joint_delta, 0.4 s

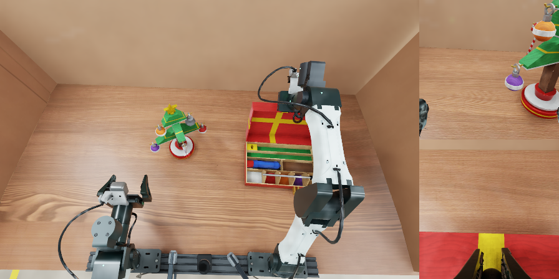R joints -1 118 123 -61 0 -2, 519 -278 243, 56 -1 -83, -3 -100 0, 17. L joints 2 2 0 -5 2 -3, 243 254 184, 99 2 -10, 2 -100 2, 94. Camera 54 -19 862, 45 2 -89, 3 -100 -1

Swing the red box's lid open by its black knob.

R501586608483502504497
